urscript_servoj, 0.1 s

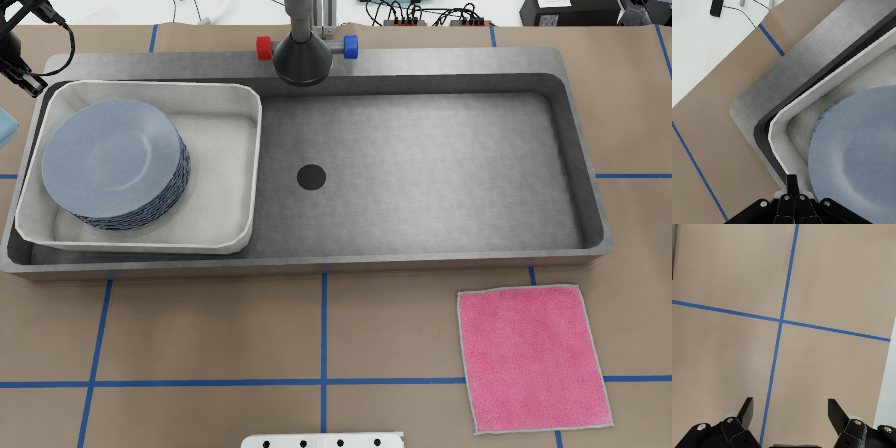R joints 86 -90 100 -99 125 -4, 485 -804 219, -4 -16 -99, 14 -98 16, 88. L joints -65 -119 -85 -92 -119 1, 681 488 178, 14 15 -98, -59 -78 -20, 0. Camera 193 -13 801, 35 -2 -94, -2 -100 2
servoj([1.5067, -1.5770, 1.7478, -1.7221, 2.1746, -0.0690]) # right
rq_move(0) # right
servoj([-1.1312, -2.0728, -1.4900, -1.5996, -2.0694, 0.0235]) # left
rq_move(255) # left

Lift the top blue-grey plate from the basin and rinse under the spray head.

servoj([-1.0497, -2.0751, -1.4445, -1.6926, -1.9994, 0.0532]) # left
